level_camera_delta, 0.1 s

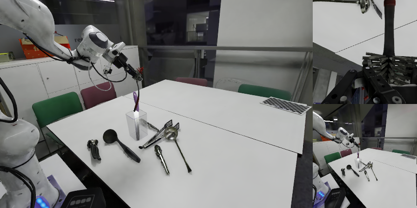R -106 235 866, 66 75 9, -20 5 98, 49. Camera 637, -2 42 91, 100 6 0

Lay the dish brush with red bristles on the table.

R490509481482479506460
